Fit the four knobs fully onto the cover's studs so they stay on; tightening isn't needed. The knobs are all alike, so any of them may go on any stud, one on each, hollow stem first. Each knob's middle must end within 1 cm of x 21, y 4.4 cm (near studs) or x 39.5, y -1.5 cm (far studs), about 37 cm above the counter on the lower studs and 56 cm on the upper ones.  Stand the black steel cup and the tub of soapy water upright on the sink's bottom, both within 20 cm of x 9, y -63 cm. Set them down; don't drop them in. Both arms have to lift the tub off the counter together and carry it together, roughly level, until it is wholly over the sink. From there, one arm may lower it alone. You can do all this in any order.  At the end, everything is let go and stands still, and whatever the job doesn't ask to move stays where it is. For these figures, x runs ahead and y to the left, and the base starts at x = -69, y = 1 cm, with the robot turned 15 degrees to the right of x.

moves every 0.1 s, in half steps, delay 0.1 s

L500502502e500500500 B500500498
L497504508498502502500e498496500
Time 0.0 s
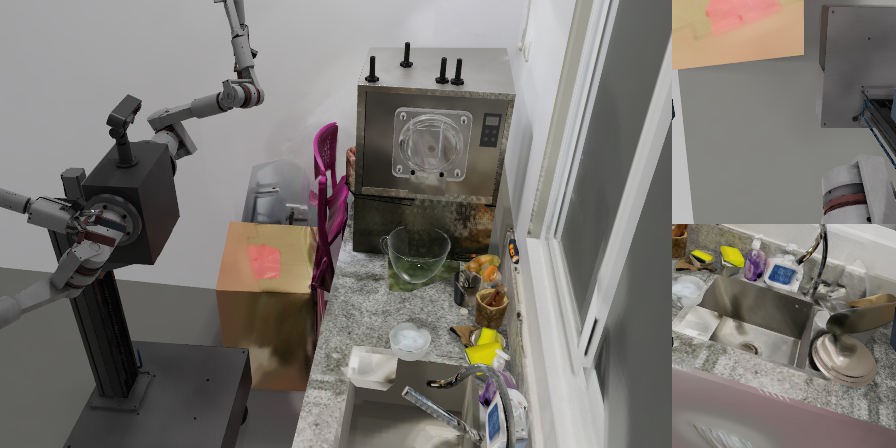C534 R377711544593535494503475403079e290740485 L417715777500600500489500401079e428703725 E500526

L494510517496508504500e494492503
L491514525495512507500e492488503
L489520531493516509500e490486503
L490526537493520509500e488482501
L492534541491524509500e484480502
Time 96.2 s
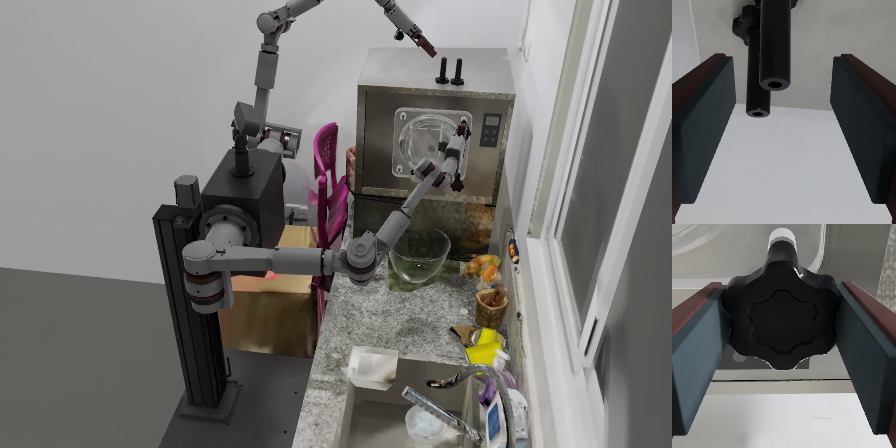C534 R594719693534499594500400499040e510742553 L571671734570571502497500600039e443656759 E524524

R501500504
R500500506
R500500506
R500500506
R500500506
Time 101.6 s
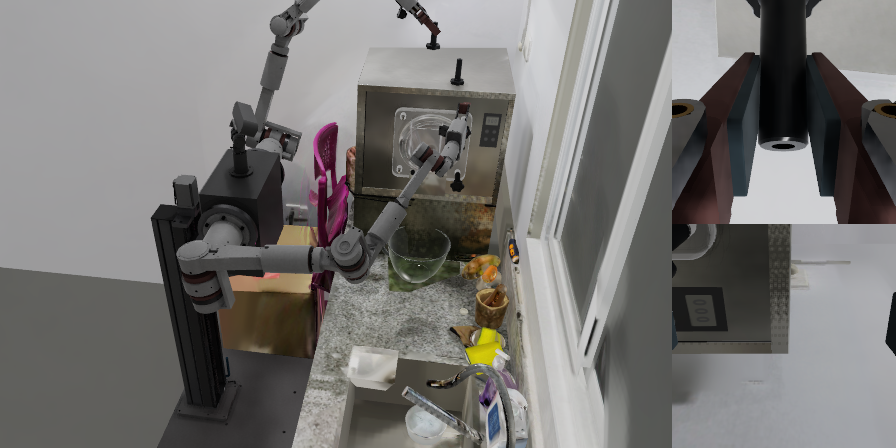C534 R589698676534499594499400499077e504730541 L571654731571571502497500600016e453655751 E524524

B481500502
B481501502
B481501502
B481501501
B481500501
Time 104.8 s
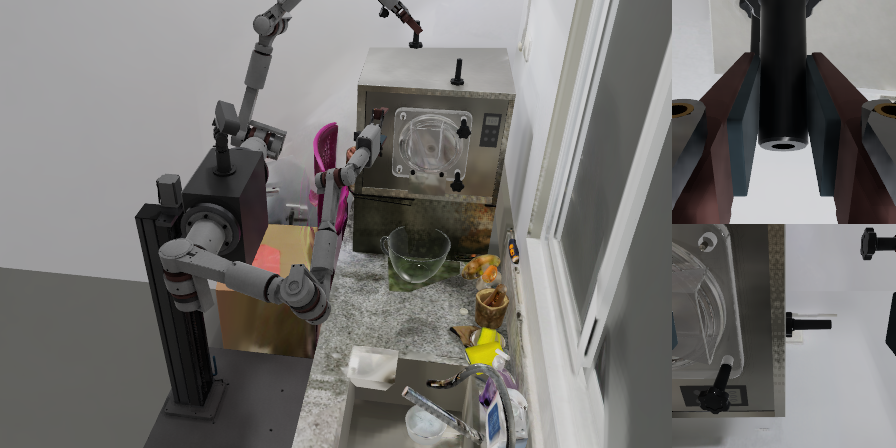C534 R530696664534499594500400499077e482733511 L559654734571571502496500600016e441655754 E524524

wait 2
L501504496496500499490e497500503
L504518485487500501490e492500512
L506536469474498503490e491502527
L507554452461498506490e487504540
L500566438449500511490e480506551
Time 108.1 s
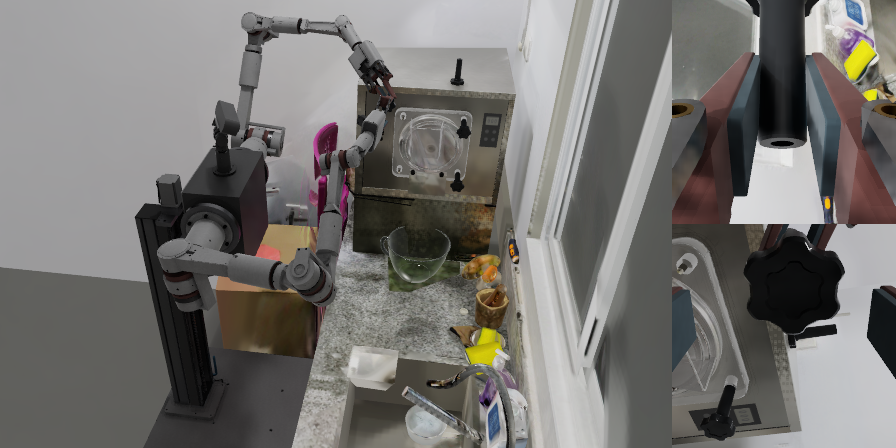C534 R532690671533502594515401497066e485728519 L536689685543545421437577510016e426666792 E524524

hold
hold
R503496511500500500489
R507494521500500500489
R506496524500500500491
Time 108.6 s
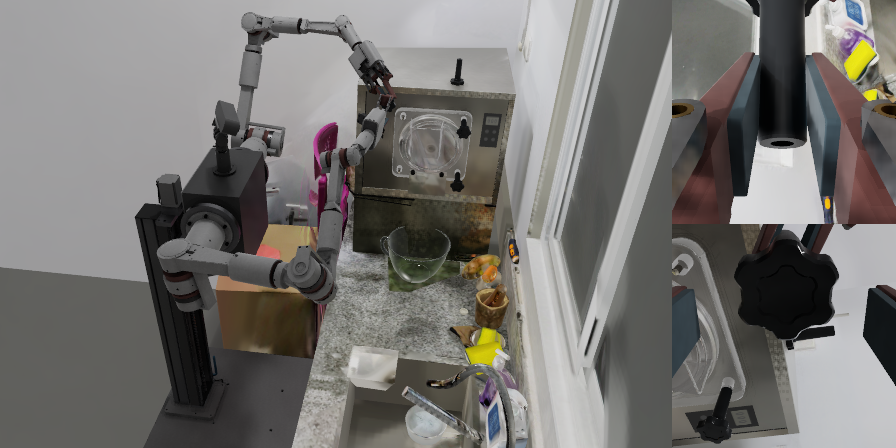C534 R533689673533502594514401497056e486727521 L536689685543545421437577510016e426666792 E524524

R504500524
R502500515500500500460
R501500504500500500460
R500500500500500500460
R500500500500500500460
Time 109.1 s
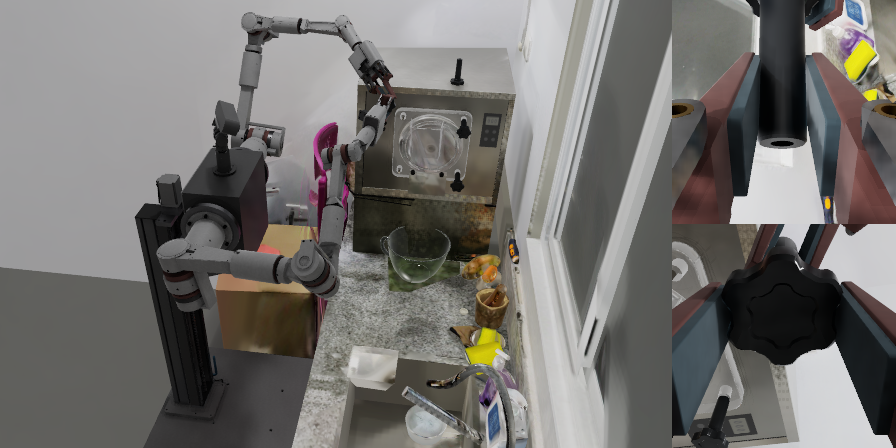C534 R533689676533502594514401497040e487727524 L536689685543545421437577510016e426666792 E524524

R500500500500500500460
R500500500500500500460
L500500500500500500524
L500500500500500500524
L500500500500500500521
hold
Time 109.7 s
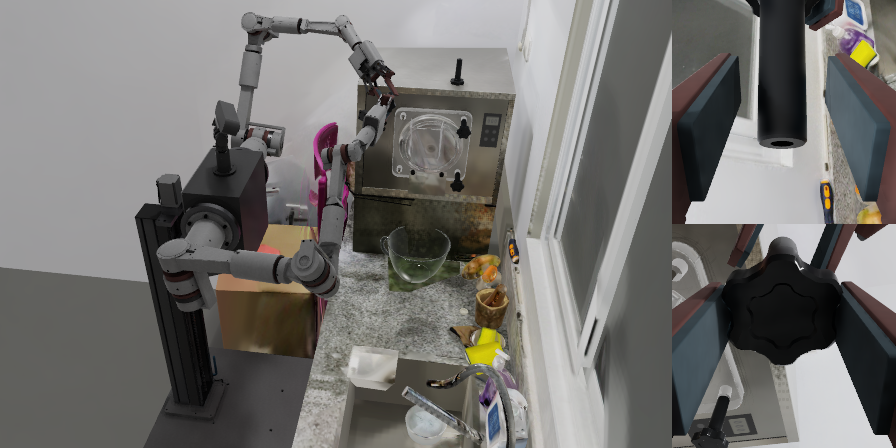C534 R533689676533502594514401497040e487726524 L536688685543545421437577510037e426666792 E524524

hold
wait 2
R497474489 L487462525
R496450476 L476424550
R496462482 L487444534
R500488494 L497484510
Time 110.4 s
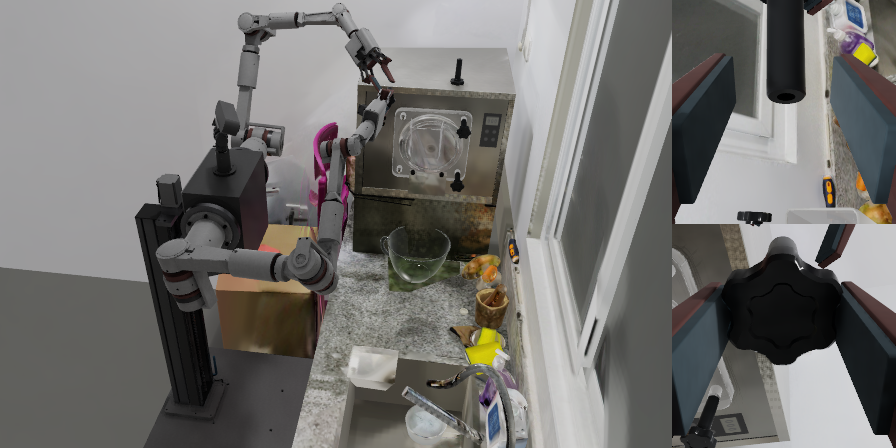C534 R532683674533502594515401497040e486724524 L533679690543544421438578510039e423666792 E524524

hold
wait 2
R508512502e505512503
R524546511e518542511
R542590520499498498490e530582519
R552632531497498495490e536618528
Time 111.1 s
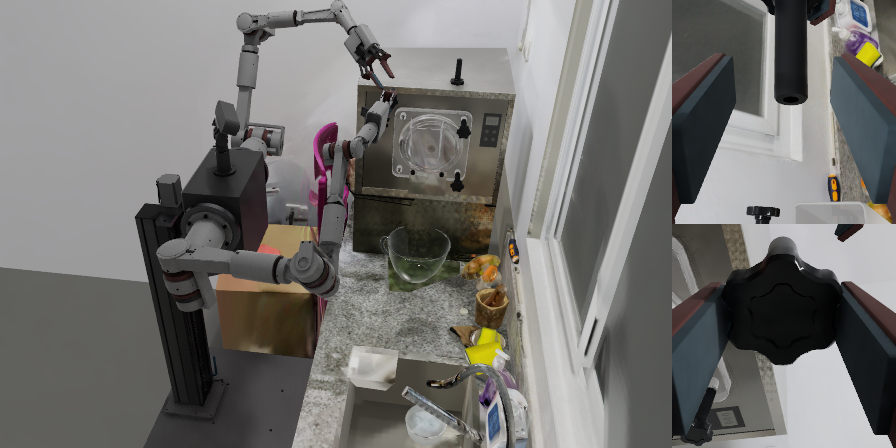C534 R536688675534502594513401497040e488730525 L533678691543544421438578509039e422666792 E524524

R552662537497498495490e533648538
R542682542497498495490e523672546
R529690547500498494490e507684552
R511686551500498494490e487686557
R497674549501500496490e470676558
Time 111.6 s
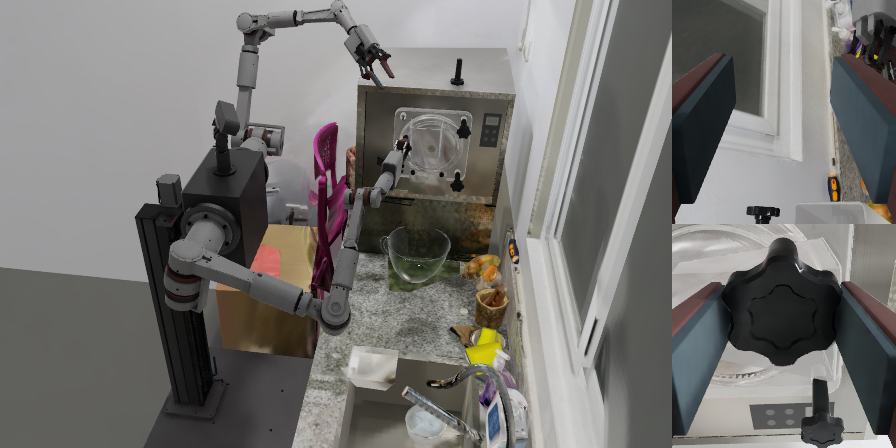C534 R548732685533502594504400500040e493769536 L533678691543544421438578509039e422666792 E524524

R484650543503500497490e456656555
R478624535501500496490e452628547
R480590528e457594538
R487552517e473554524
R494518507e489522510
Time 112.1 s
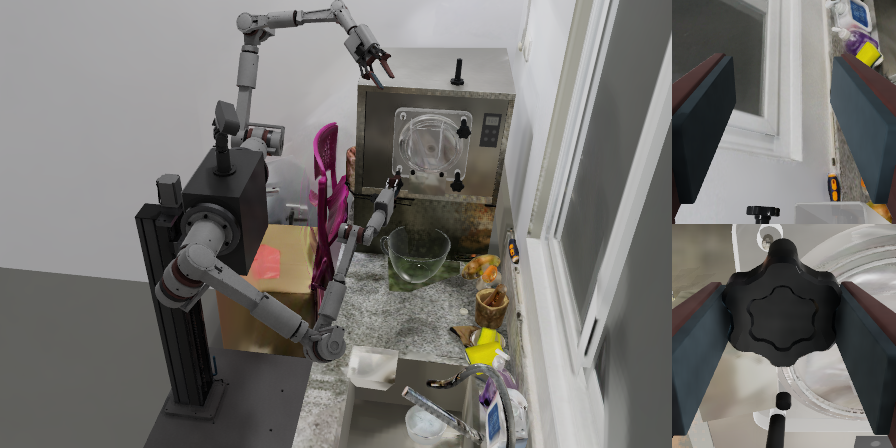C534 R545766694533501594501400500040e483803547 L533678691543544421438578509039e422666792 E524524

hold
hold
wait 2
L508502502505500497500e506496493
L527502514515502490500e513490483
L553504527529504477500e525484469
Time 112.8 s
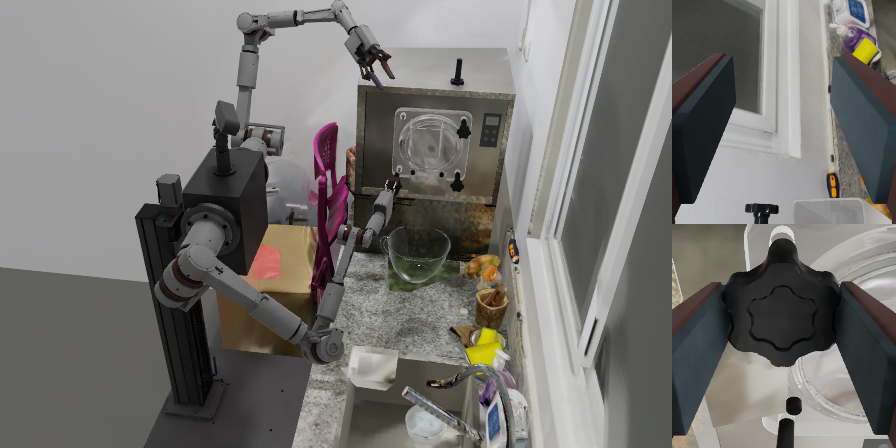C534 R544767694533501594502400500040e482805548 L535679692544547423441579514039e424665789 E524524

L574508539544506468500e534478457
L590508551556508463500e546474446
L602504561567510460500e552474437
L605500570574512462500e559476429
L602492573578514465500e564480424
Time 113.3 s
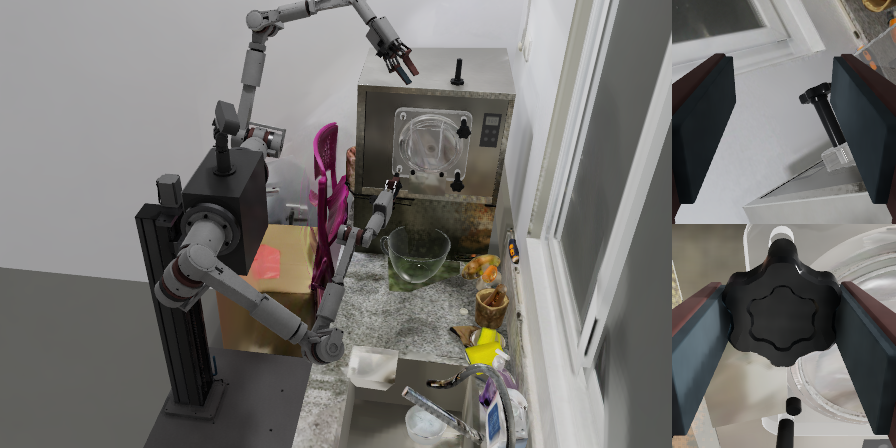C534 R544767694533501594502400500040e482805548 L556680706557563447469576557039e433660778 E524524

L596484574579514469500e564486424
L587476569577514477500e563492426
L575470562571514482500e561496429
L560470554562510486500e550500437
L545470541552508491500e541502447
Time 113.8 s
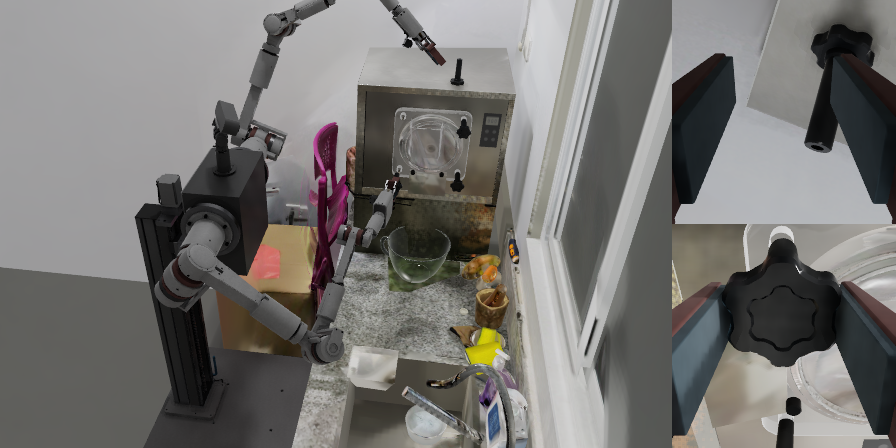C534 R544767694533501594502400500040e482805548 L578675724569572487493524597039e449657760 E524524

L530476527538506496500e534504459
L517486515521502497500e518502478
L507496504509500498500e504500493
hold
hold
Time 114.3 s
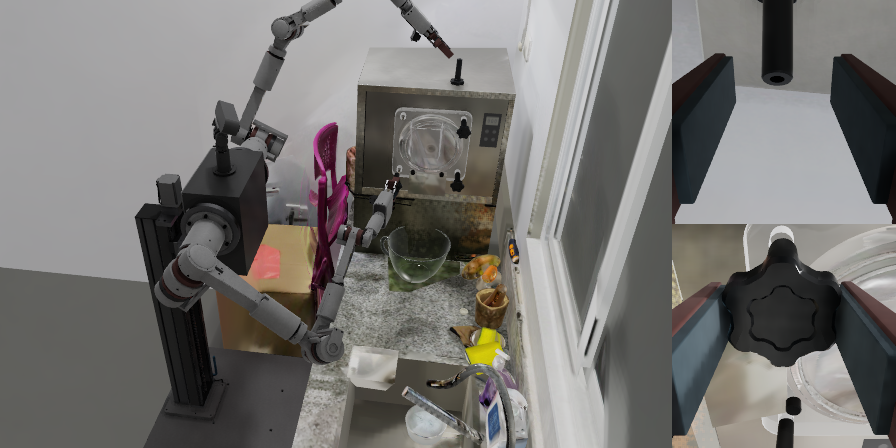C534 R544767694533501594502400500040e482805549 L584671730571571503496500600039e455658752 E524524

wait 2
R500494508
R500490515
R499494512
R500500506
R503502505
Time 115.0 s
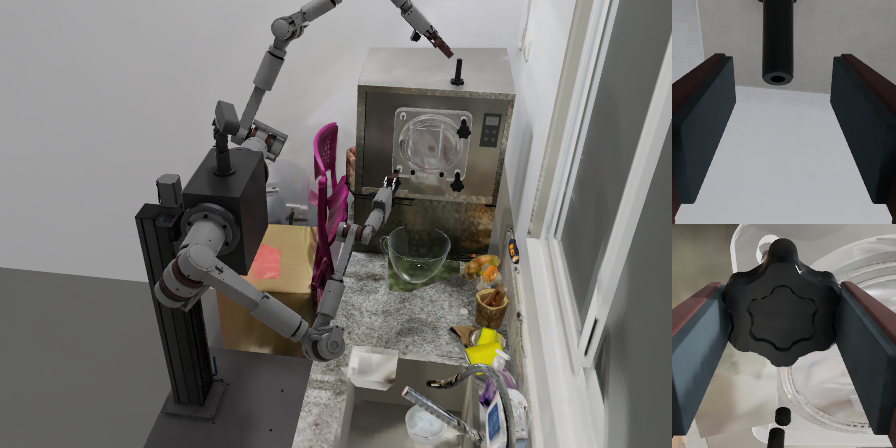C534 R543765697533500594501400500040e483805551 L584671730571571503496500600039e455658752 E524524

R503502505
R503504505
R501504504
hold
hold
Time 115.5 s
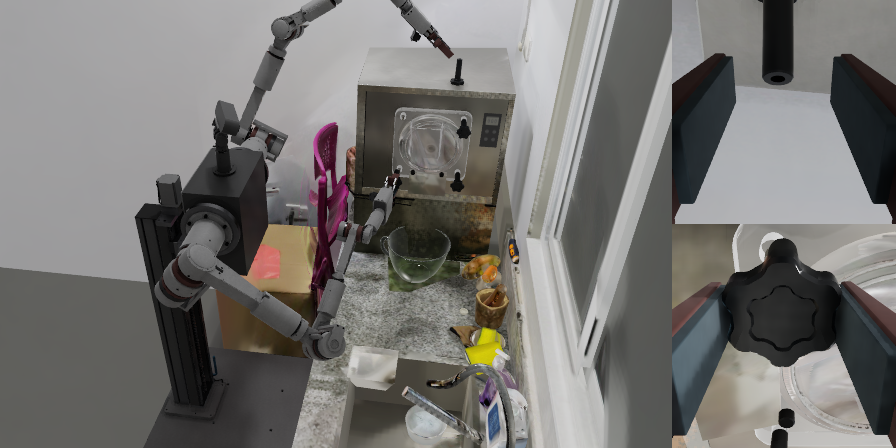C534 R544765698533500594501400500040e483805552 L584671730571571503496500600039e455658752 E524524

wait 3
R502502501
R504504501
R503504503
R503504503
R504504501
R504504501
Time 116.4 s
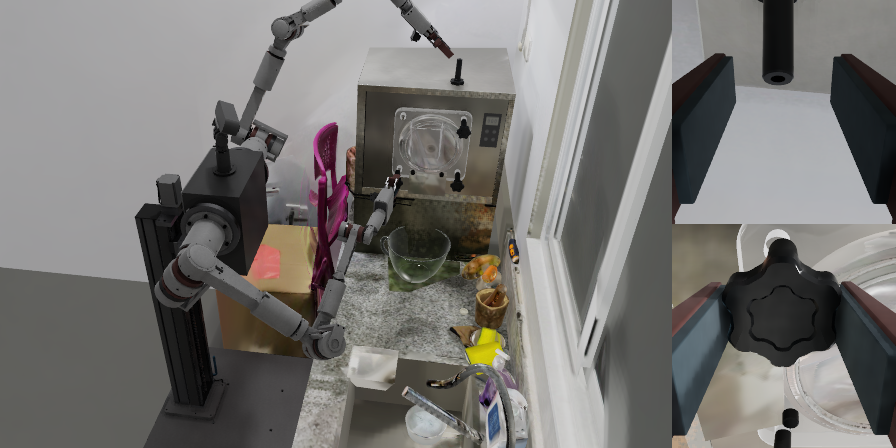C534 R545766698533500594501400500040e483805552 L584671730571571503496500600039e455658752 E524524

R504504501
R504504501
R503504503
R503502505
R501500504
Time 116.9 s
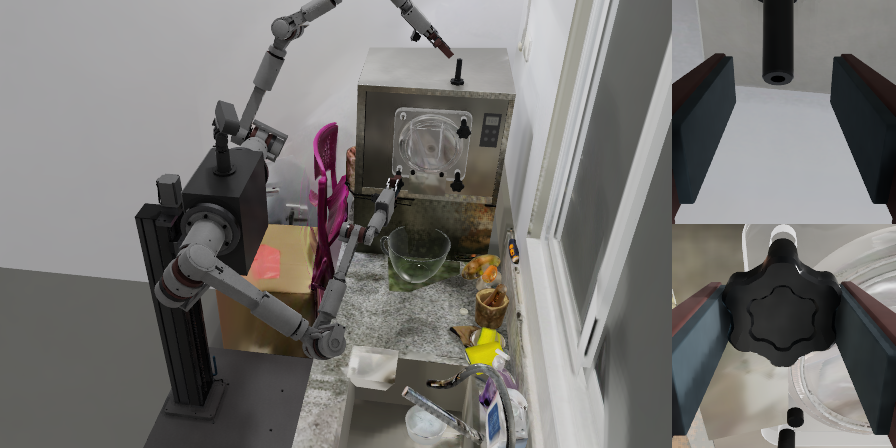C534 R546767698533500594501400500040e483805552 L584671730571571503496500600039e455658752 E524524

R501500504
R503500505
R503500503
R501500504
R501500504
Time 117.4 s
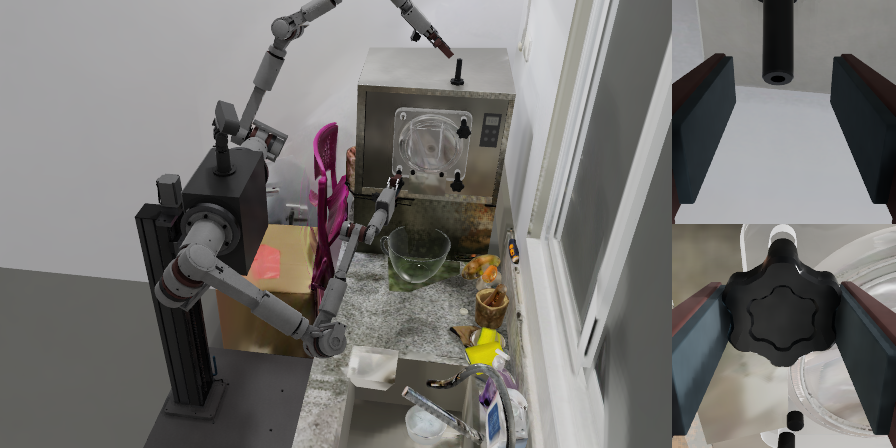C534 R546767700533500594501400500040e483805553 L584671730571571503496500600039e455658752 E524524

R501500504
R501500504
R500502506
R500500506
R500500506
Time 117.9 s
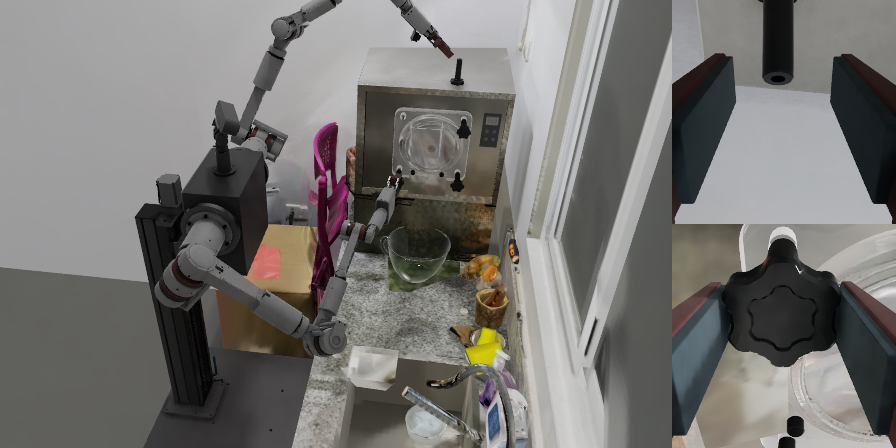C534 R546767701533500594501400500040e483804554 L584671730571571503496500600039e455658752 E524524

R500500506
R501502504
R498500506
R500500506
R500500506
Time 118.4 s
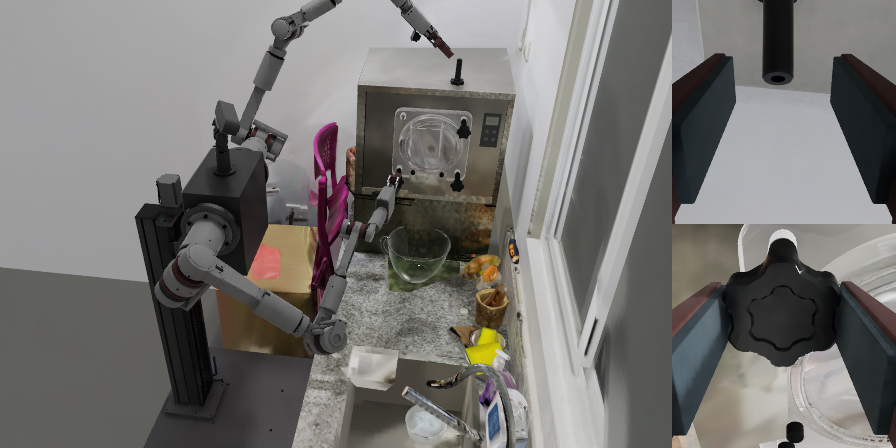C534 R547767702533500594501400500040e484804556 L584671730571571503496500600039e455658752 E524524

R500500506
R500500506
R501500504
R501500504
R500502506
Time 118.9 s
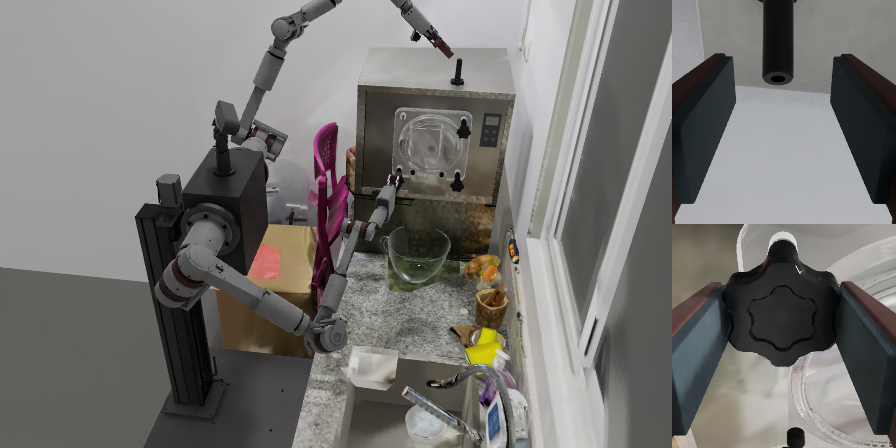C534 R547767704533500594501400500040e484804557 L584671730571571503496500600039e455658752 E524524

R500500506
R500500500
R500500500
hold
hold
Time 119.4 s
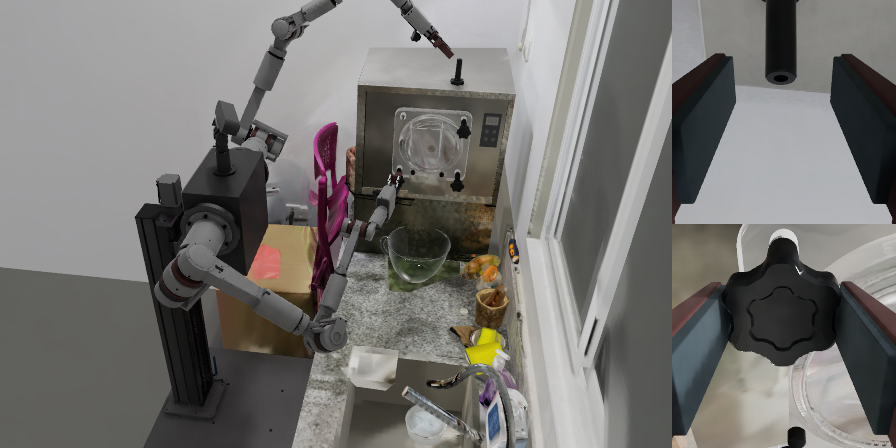C534 R547767704534500594501400500040e484804557 L584671730571571503496500600039e455658752 E524524

hold
R499500502500500500514 L506510502
R499502502 L514518502
L516524500
R502502501500500500492 L515522500
R501502502 L515520500
R499504504 L516522500
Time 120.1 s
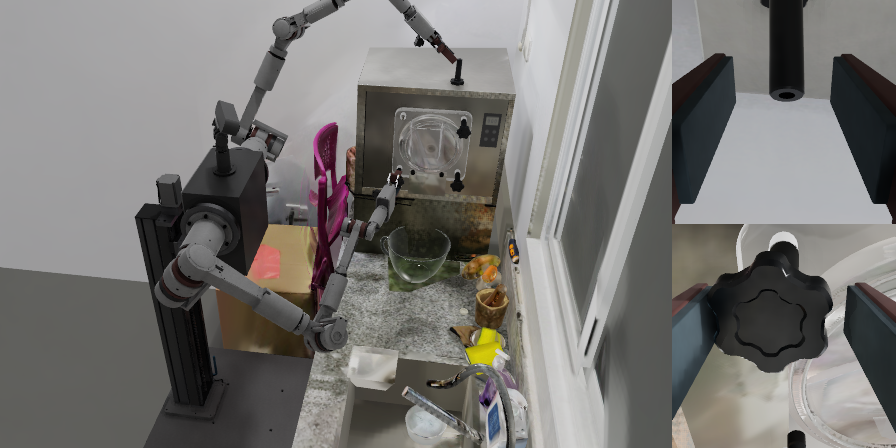C534 R547768704533500594501400500042e484804558 L587675729571570502497500600039e456658752 E524524

R501504504500500500507 L518524503
R501504504500500500507 L514520502
R499502496500500500526 L516520500
R499500489500500500522 L518520501
R500502485500500500515 L520522501
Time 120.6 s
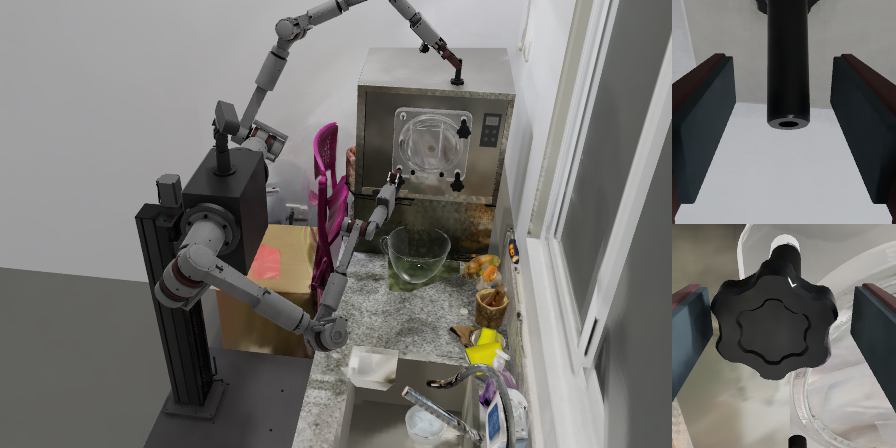C534 R547768705533500594501400500067e484804558 L592681730571570502497500600039e458659753 E524524

R499502487 L516520502
R502502494500500500509 L508512502500500500461
R501500498500500500509 L502502501500500500461
R500500500500500500506 L500500500500500500473
L500500500500500500484
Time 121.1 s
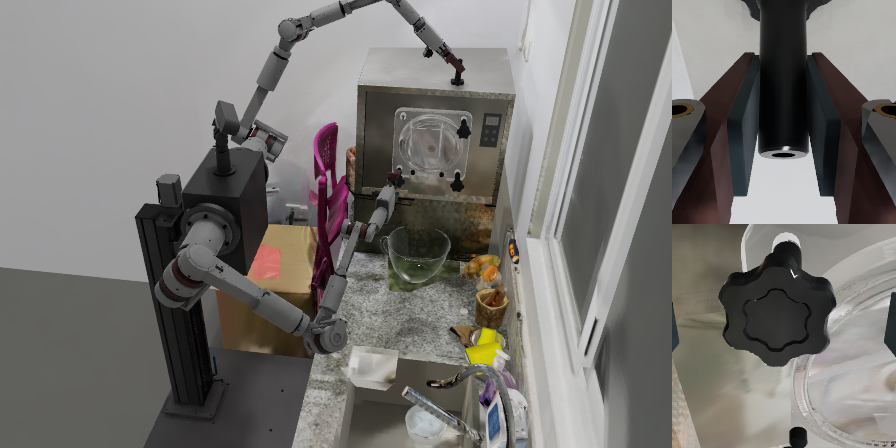C534 R546768703533500594501400500076e484804556 L594683730571570502497500600016e460659753 E524524

L500500500500500500484
L500500500500500500484
hold
R497486481 L491476502
R494472461 L482450504
R493450440 L455434506
R491432427 L427430509
R493416428 L415426500
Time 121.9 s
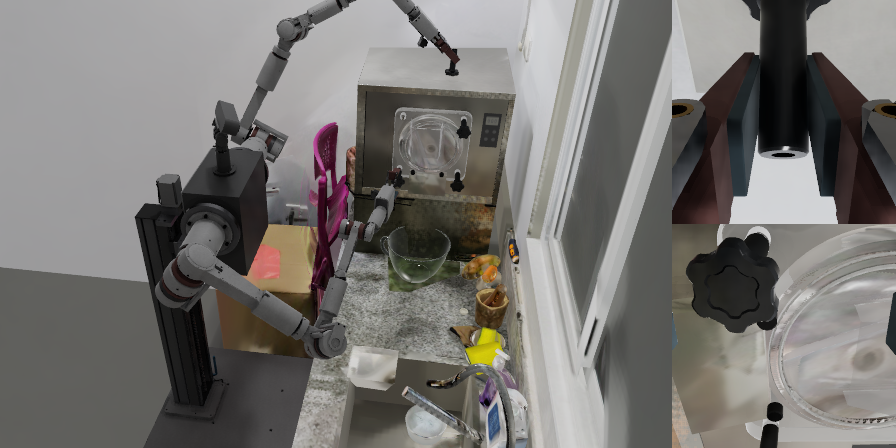C534 R545760694533500594502400500077e484802549 L587674732570571503496500600016e458659752 E524524

R492412436 L414426489
R497446464 L451456491
R501484490 L486486496
hold
hold
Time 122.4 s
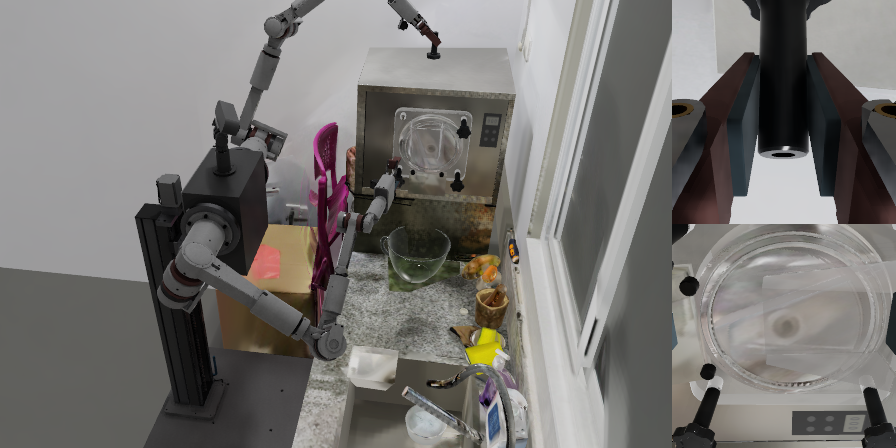C534 R544746683533499594500400500077e487793540 L573662730571570502496500600016e449656752 E524524

hold
R504490493e504488493
R510456478e515452475
R517412459498500499500e525404455
R518368443e524364440
R508338432e516342434
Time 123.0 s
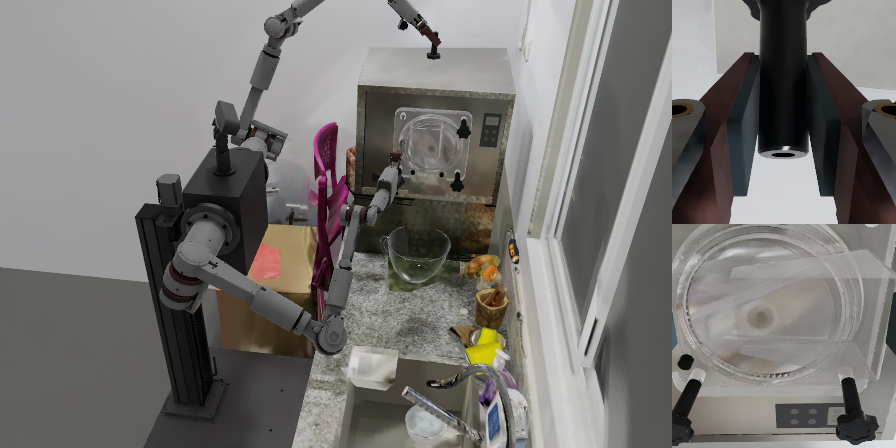C534 R545730677532501595502400500077e490777533 L573662730571570502496500600016e449656752 E524524

R492324430e499336434
R477328434501504496500e485348442
R471356447e477378454
R478408467e483426473
R491462487e492472490
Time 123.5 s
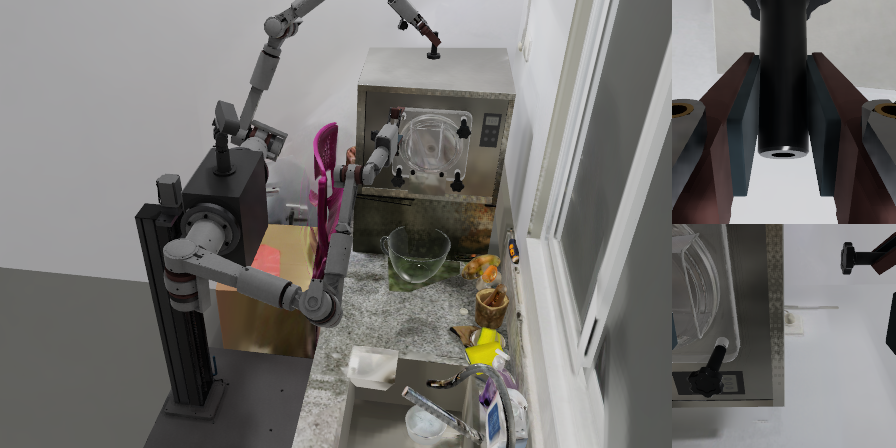C534 R541693663533499594500400499077e489746520 L573662730571570502496500600016e449656752 E524524

R499494498
hold
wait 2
L501504496496500501490e500500506
L501518482483500502490e496500515
L498536462467500506490e488500530
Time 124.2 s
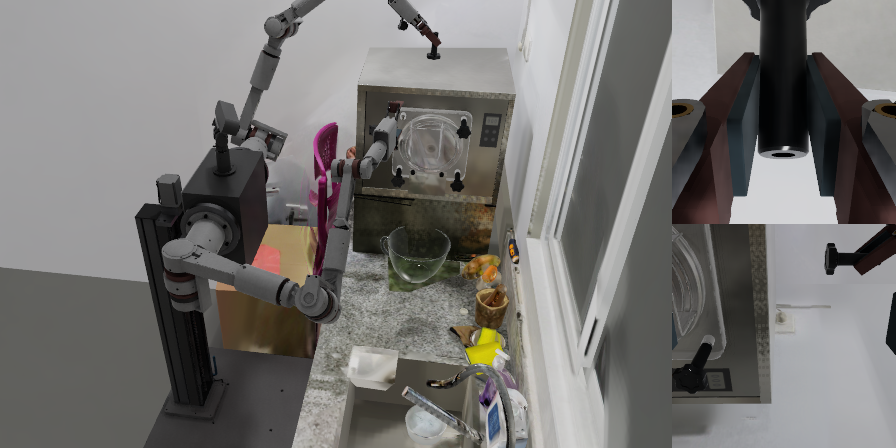C534 R540690662534499594499400499077e488742519 L574663729571571500497503600016e449656753 E524524

L489548447454498508490e485502541
L483554433443494514490e478504552
L469556421433492519490e476506558
L457552414427490524490e473508563
L445544413423488531490e470512566
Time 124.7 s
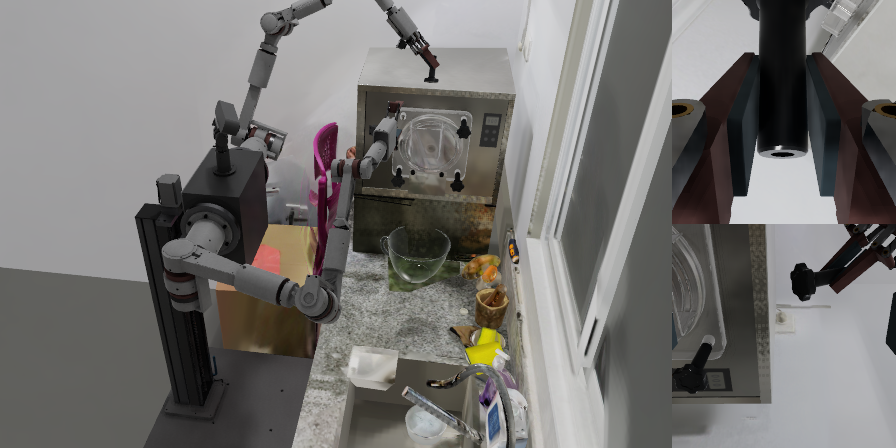C534 R540690662534499594499400499077e488742519 L568677709561569462485557581016e444658766 E524524

L436534414422486537490e472514567
L432524422425484542490e472518565
L431514432430484543490e474518559
L437508444441486542490e476518551
L445504456453488537490e480516542
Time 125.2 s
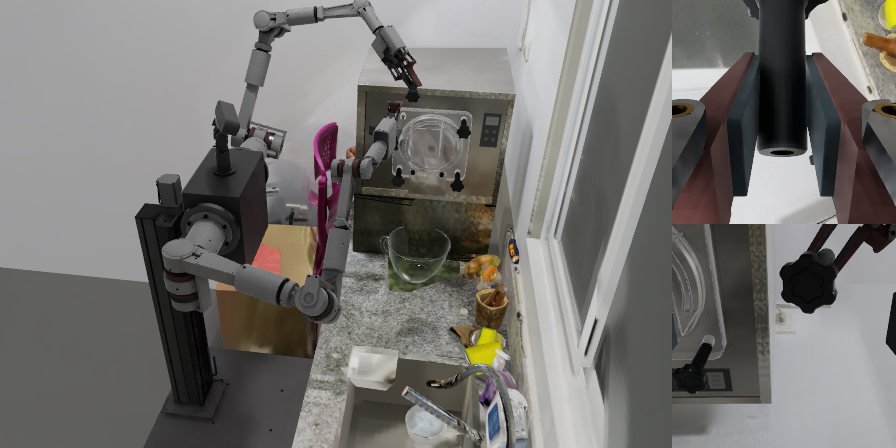C534 R540690662534499594499400499077e488742519 L553683690548554430452582531016e437661780 E524524

L460502471464492527490e485514533
L476500483479496517490e490508520
L491502495492498506490e498504508
hold
hold
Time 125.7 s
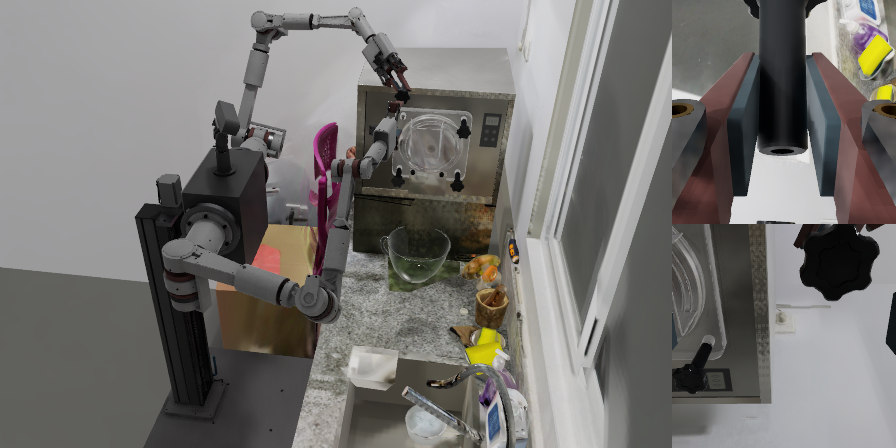C534 R540690662534499594499400499077e488742519 L546683685543545422437577510016e434664787 E524524

hold
hold
R502494509501500502489
R503486519503500505489
R503480528502498507492
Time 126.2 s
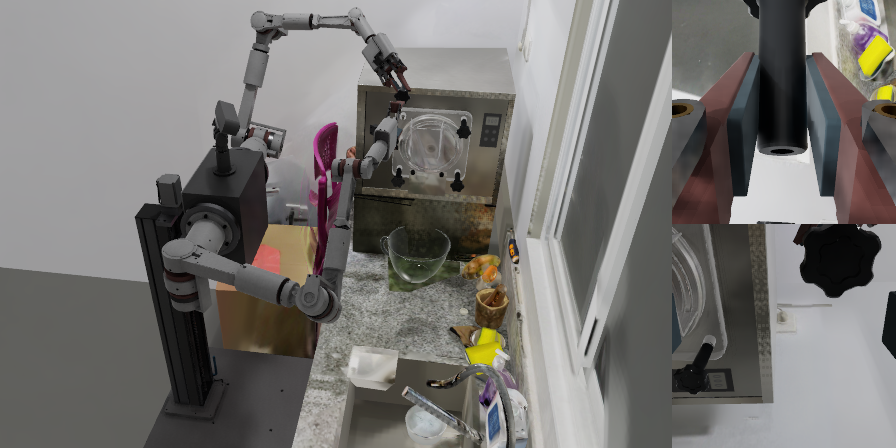C534 R541690662534499594501400499071e489742520 L546683685543545422437577510016e434664787 E524524

R502478532500498506500
R500480529500500506500
R501480527500500506500
R504484524
R504484522
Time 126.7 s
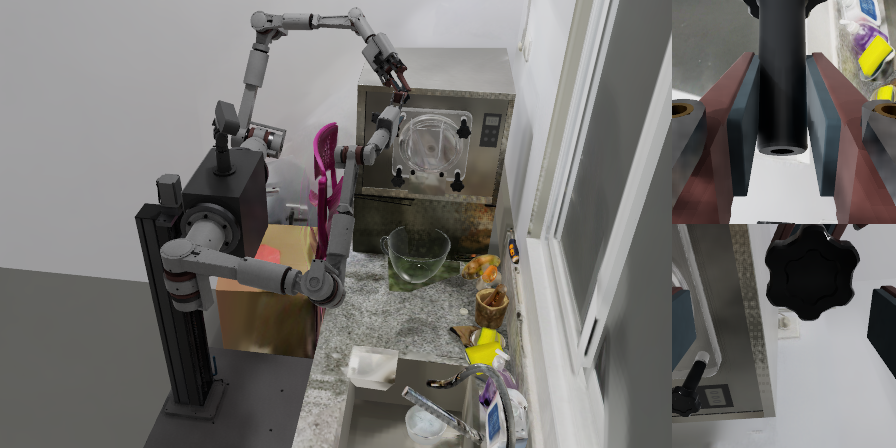C534 R542685669533500594507400498066e491737527 L546683685543545421437577510016e434664787 E524524

R503492513
R499498504
hold
hold
R501494511500500500488
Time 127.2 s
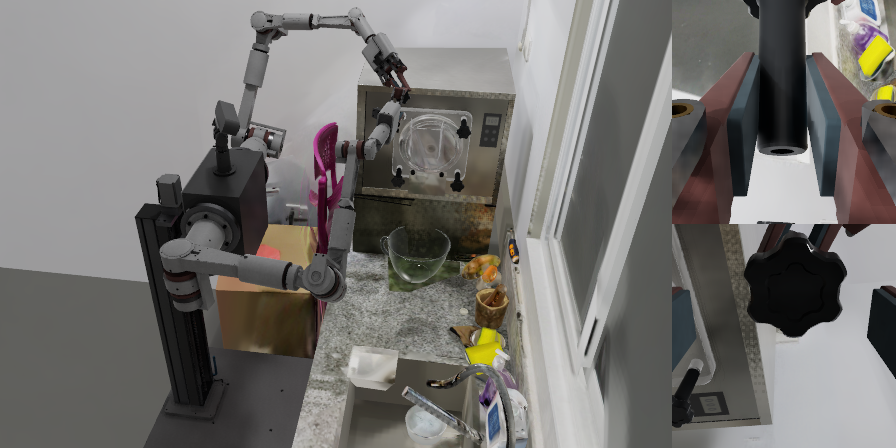C534 R542684672533500594508400498066e492735530 L546683685543545421437577510016e434664787 E524524

R503488521500500500488
R500492516501500498492
R502498515
R505500520
R502500515499500502460
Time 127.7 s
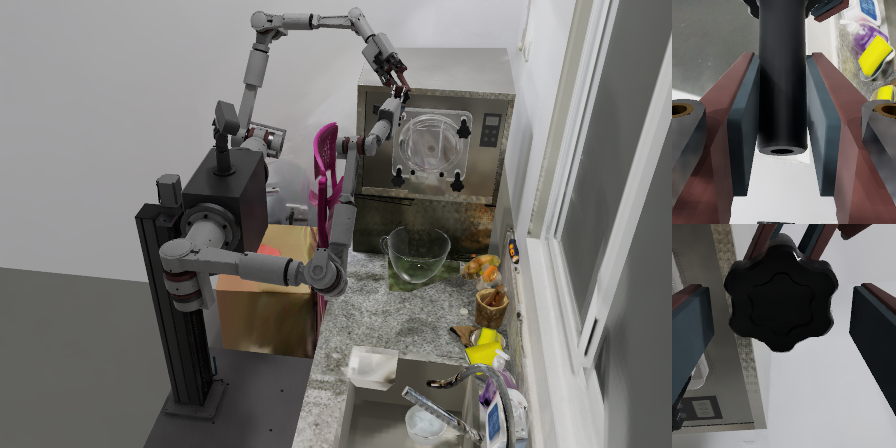C534 R543683676534500594507400498054e492734533 L546683685543545421437577510016e434664787 E524524

R499500504500500500460
R500500500500500500460
R500502500500500500460
R500500500500500500460
R500500500500500500460
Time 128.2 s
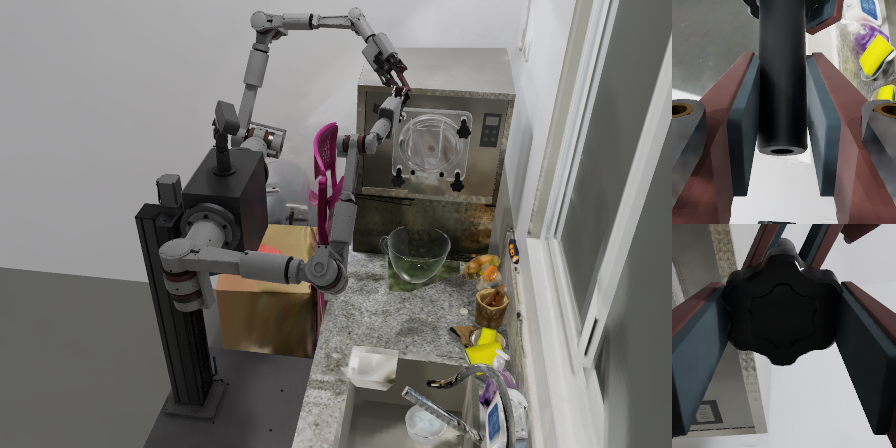C534 R543683677534500594508400498040e493734534 L546683685543545422437577510016e434664787 E524524

L500500500500500500524
L500500500500500500523
L500500500500500500520
L500500500500500500505
hold
hold
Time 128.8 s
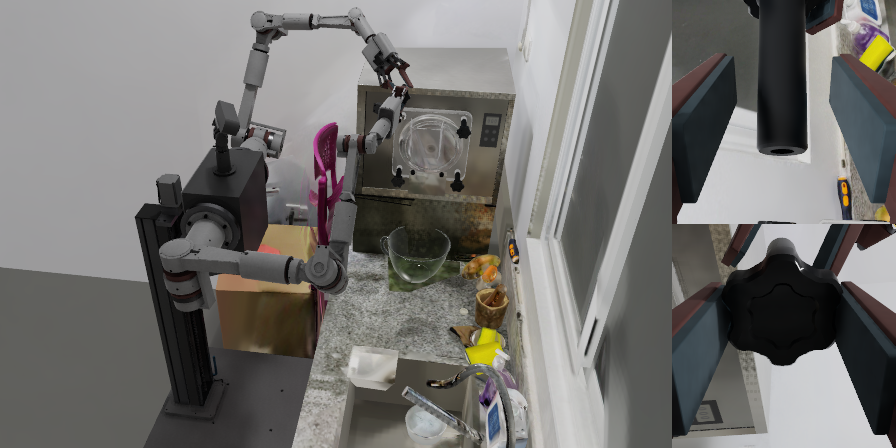C534 R543683677534500594508400498040e492733534 L546683685543545422437577510038e434664787 E524524

hold
R497474487 L487460524
R496448476 L476422550
R498460485 L489444534
R499488496 L497484510
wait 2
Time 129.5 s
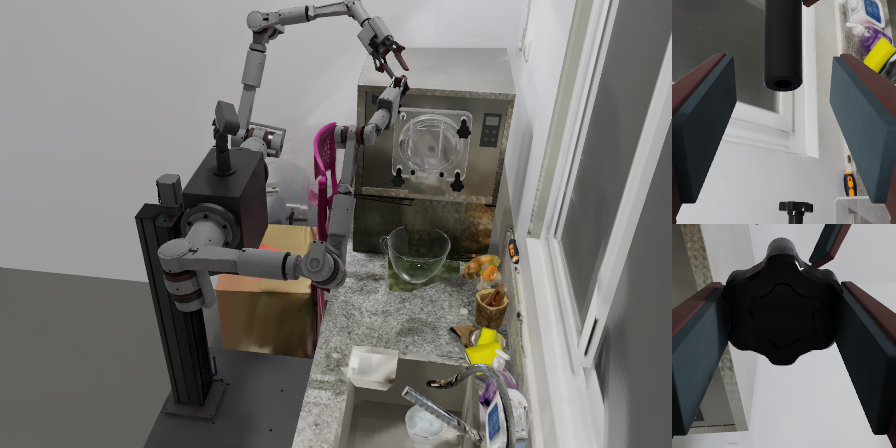C534 R542675674533500594507400498040e492731535 L543672691543544421438578509038e431664787 E524524

hold
R508520508e505514505
R523570531499502498490e515546514
R529628555497504497490e522580527
R513662576495502495490e524604535
R491656580498498493490e517608538
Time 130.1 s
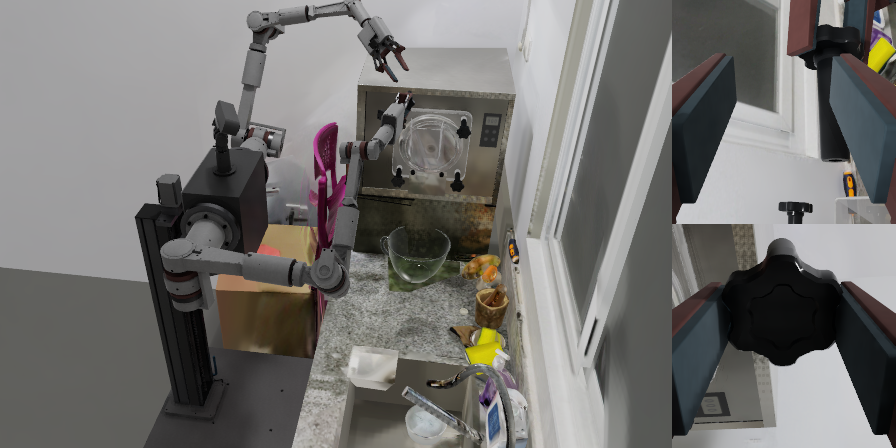C534 R548693682536500593504400499040e494740537 L543672691543544421438578509038e431664787 E524524

R471628571500494494490e510594534
R471580548501494496490e504564522
R486534521e501526511
R497506503
hold
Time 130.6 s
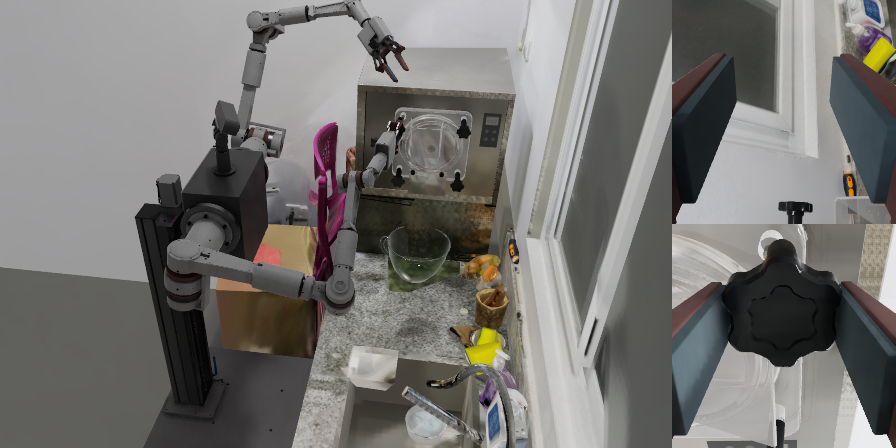C534 R544717694533500594501400499040e497758544 L543672691543544421438578509038e431664787 E524524

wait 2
R501502504
R502502507
R502502507
R503502505
R503502505
R503502505
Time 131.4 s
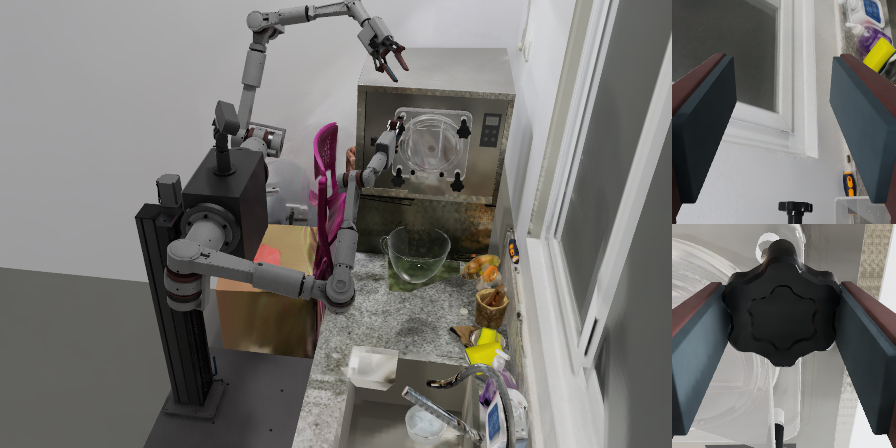C534 R544717696533499594501400499040e497758545 L543672691543544421438578509038e431664787 E524524

R503502505
R501502504
R501502504
R503502503
R503504503
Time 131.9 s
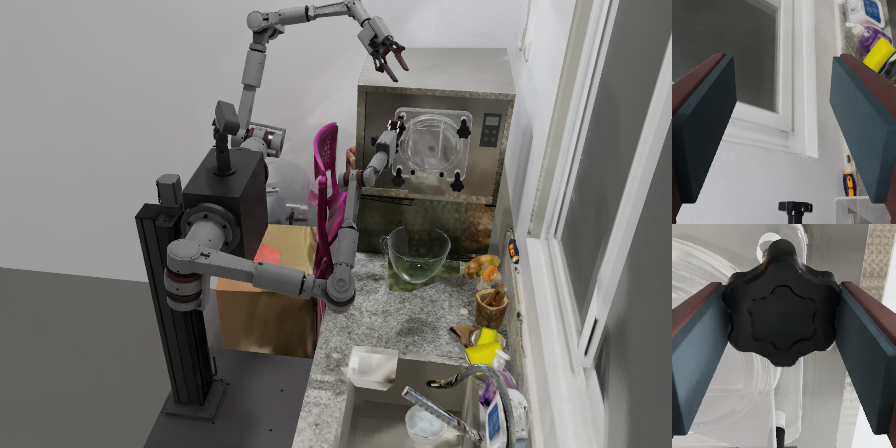C534 R544717697533499594501400499040e497758546 L543672691543544421438578509038e431664787 E524524

R503504505
R501502504
R501502504
R501502502
hold
